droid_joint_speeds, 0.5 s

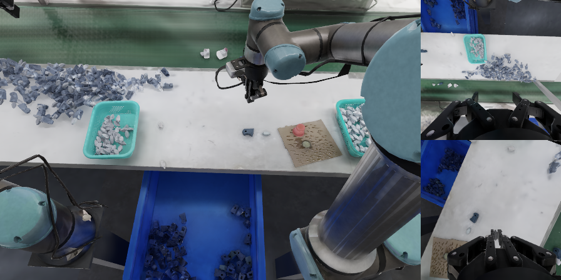R joints 106 -79 116 -127 -90 82, 439 -119 93, 0 0 -100, 91 41 0, 13. L joints 73 -127 112 -102 -81 -16, 368 455 425, 47 2 -88, -2 100 1, 88. Camera -118 -16 750, 51 3 -86, 4 -100 -1

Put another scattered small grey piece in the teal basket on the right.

[-0.70, -0.25, 0.27, -0.03, 0.00, -0.70, 1.00, 0.00, 0.00, 0.00, 0.00, 0.00, 0.00, 0.00]
